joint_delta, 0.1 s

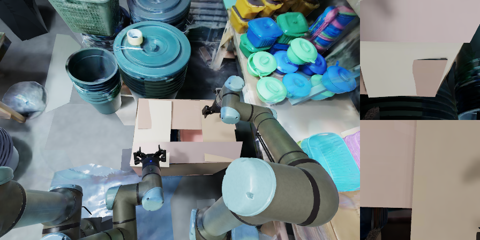R joints 77 -73 107 -124 -90 -192, 558 -320 713, 0 0 -100, 0 -100 0, 87. L joints 6 -86 145 -150 -38 -86, 378 34 727, 79 8 -61, -8 100 3, 88. Camera 139 5 1574, 41 -14 -90, -5 -99 13

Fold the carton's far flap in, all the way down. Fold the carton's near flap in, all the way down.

done
